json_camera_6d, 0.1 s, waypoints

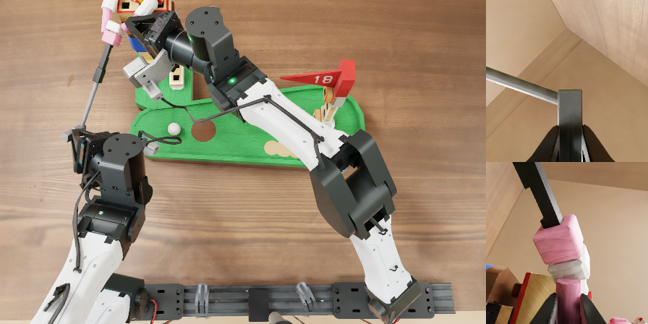R -195 -243 741, -86 -44 25, -14 -27 -95, 15. L -301 -45 755, -69 -55 47, -31 81 49, 15. Camera 907, -1 -28 -96
{"right": {"position": [-0.195, -0.243, 0.741], "rotation": [-0.488, 0.857, -0.164, -0.144, -0.265, -0.953], "gripper": 0.015}, "left": {"position": [-0.301, -0.045, 0.755], "rotation": [0.652, -0.197, 0.732, -0.306, 0.815, 0.492], "gripper": 0.015}}

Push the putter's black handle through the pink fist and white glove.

{"right": {"position": [-0.195, -0.243, 0.742], "rotation": [-0.482, 0.860, -0.167, -0.144, -0.265, -0.953], "gripper": 0.009}, "left": {"position": [-0.291, -0.053, 0.757], "rotation": [0.698, -0.172, 0.696, -0.319, 0.795, 0.516], "gripper": 0.000}}
